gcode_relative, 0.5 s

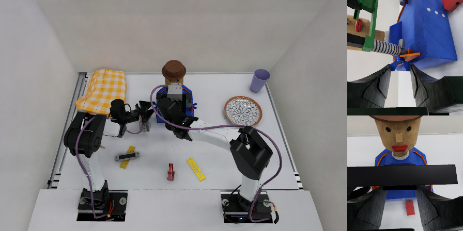R 404 2 183, 96 -1 -28, -1 -100 0, 52. L 432 109 98, 37 -92 -14, -38 -1 -92, 39. Camera -139 -17 935, 53 2 -85, 1 -100 -2

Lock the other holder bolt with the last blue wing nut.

T1 G91 G1 X-1.5 Y1.9 Z0.6 A0.0 B0.2 C0.5 S11.4
T2 G91 G1 X-0.4 Y0.6 Z-2.4 A-0.2 B-15.5 C0.2 S0.0
